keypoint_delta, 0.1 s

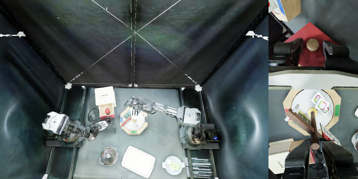R 8 1009 322, -1 100 0, -4 0 -100, 15. L -202 1189 320, 40 54 74, -70 70 -14, 39. Camera 1247, 1 90 44, 100 -1 0

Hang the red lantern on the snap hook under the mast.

R500500500500500485501500515 L501500499501502498507496498
